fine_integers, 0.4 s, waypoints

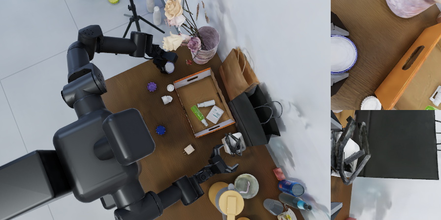R 456 -232 163, 95 14 -26, 14 -99 0, 107. L 388 342 18, 32 -38 -87, -77 -64 0, 66. Camera 183 -98 1488, 5 15 -99, 90 -43 -2
45644,-23224,16302,-24238,-1745,-18499,10660,38847,34152,1807,25701,-12099,6925,6557

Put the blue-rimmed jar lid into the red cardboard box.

45644,-23224,16302,-24238,-1745,-18499,10598,38818,34133,2498,25709,-12078,6924,2494
